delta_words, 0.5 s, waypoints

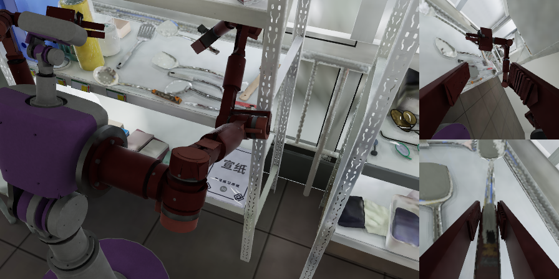R -35 788 1316, -40 67 62, 68 -23 69, 22. L -369 636 1138, 97 22 11, 24 -80 -55, 52. Base. Head 0 46. Camera 867, 0 71 70, 100 0 0

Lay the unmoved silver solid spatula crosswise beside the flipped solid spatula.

R left 5 down 17 near 11 ccw 17 tipleft 4 close 22 L right 0 B500500500 E500500
